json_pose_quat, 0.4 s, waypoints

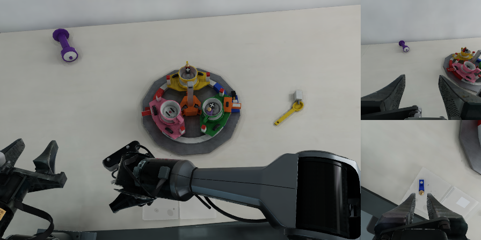R 124 92 70, 9 5 -99, 52 -86 0, 22. L 181 286 238, 91 -8 -41, -10 -99 -2, 62. Camera 2 0 695, 43 2 -90, -4 -100 -4
{"right": {"position": [0.124, 0.092, 0.070], "rotation": [0.012, -0.962, -0.268, -0.049], "gripper": 0.022}, "left": {"position": [0.181, 0.286, 0.238], "rotation": [0.018, 0.838, -0.047, 0.543], "gripper": 0.062}}

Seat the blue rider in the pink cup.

{"right": {"position": [0.127, 0.093, 0.052], "rotation": [0.014, -0.961, -0.272, -0.044], "gripper": 0.021}, "left": {"rotation": [0.020, 0.838, -0.047, 0.543]}}
